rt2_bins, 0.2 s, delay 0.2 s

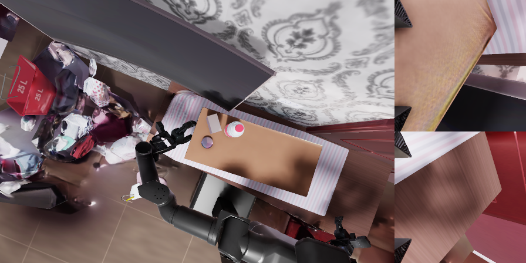R 171 -557 204, 54 -49 -69, -58 -81 13, 103. L 326 514 293, 63 -56 -54, 67 4 74, 103. Camera 270 483 1433, 4 2 -100, 40 -91 0

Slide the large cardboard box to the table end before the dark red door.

0 128 128 128 128 128 128 1 126 115 132 121 127 122 1
